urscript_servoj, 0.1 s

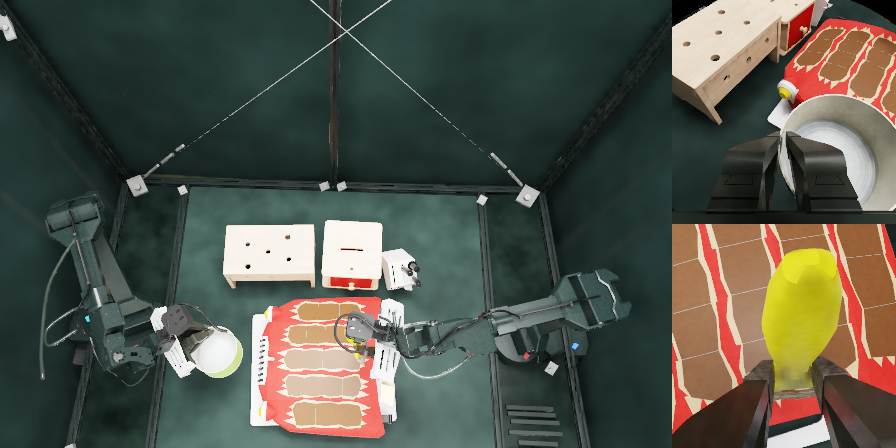R joints 14 -10 8 -16 61 29, -65 -59 247, 11 59 -80, 99 -16 2, 18. L joints -66 -44 55 50 90 -110, -37 273 174, 41 -66 -63, -82 -57 6, 4. Camera -277 -6 1311, 41 0 -91, 2 -100 1
servoj([0.2447, -0.1809, 0.1445, -0.2828, 1.0706, 0.5010]) # right
rq_move(173) # right
servoj([-1.1569, -0.7625, 0.9609, 0.8691, 1.5716, -1.9154]) # left
rq_move(236) # left

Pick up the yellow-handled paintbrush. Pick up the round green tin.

servoj([0.1513, 0.0724, -0.1936, -0.1062, 1.3577, 0.3390]) # right
rq_move(255) # right
servoj([-1.2330, -0.5507, 0.9589, 0.7580, 1.6557, -2.2551]) # left
rq_move(255) # left
